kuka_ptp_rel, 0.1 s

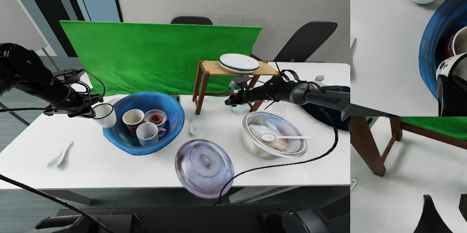R joints -2 104 -73 33 28 -51, 478 -257 144, 62 23 -75, 39 -92 4, 38. L joints 4 73 -69 0 68 -15, 290 318 234, 38 2 -92, 32 -94 11, 6. Camera 6 43 527, 68 -3 -73, -1 -100 3

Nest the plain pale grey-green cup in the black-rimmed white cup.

R: PTP_REL {A1 -0.80, A2 0.39, A3 -0.17, A4 0.28, A5 -0.19, A6 -0.48}
R: GRIP(37.9)
L: PTP_REL {A1 -2.20, A2 0.49, A3 -0.05, A4 0.70, A5 -0.12, A6 -1.80}
L: GRIP(0.0)
